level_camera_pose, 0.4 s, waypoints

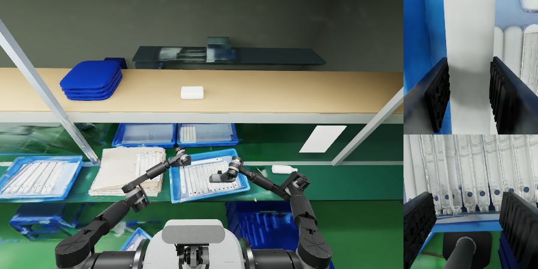R 125 1063 587, -18 92 36, 98 15 10, 47. L -130 1121 731, -4 98 21, 99 0 17, 26. Camera 1253, 1 72 69, 100 -2 0
R531766397482592536598515510047 L468780433496598521599500517026

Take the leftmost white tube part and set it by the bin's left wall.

R536765396483592536599515509046 L468780433497598521599500517000
